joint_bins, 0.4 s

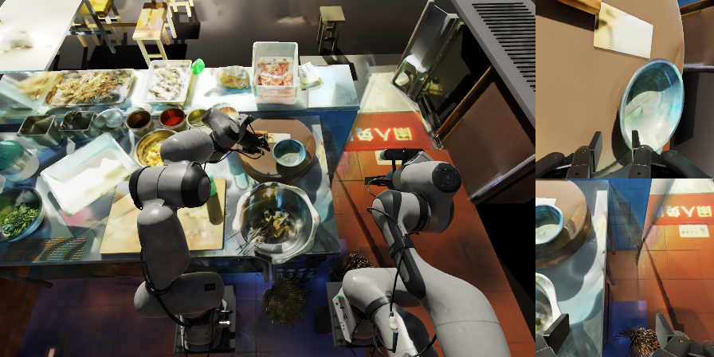R joints -2 -64 -9 -164 -5 128 -6, 347 -362 391, 48 1 -88, -2 -100 -2, 89. L joints 6 34 -21 -101 -41 135 15, 653 40 164, 3 -65 -76, 5 -76 65, 35. Camera -122 49 1249, 50 -1 -87, -3 -100 0

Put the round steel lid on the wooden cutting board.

128 128 128 128 128 128 128 255 128 128 128 127 128 129 128 103
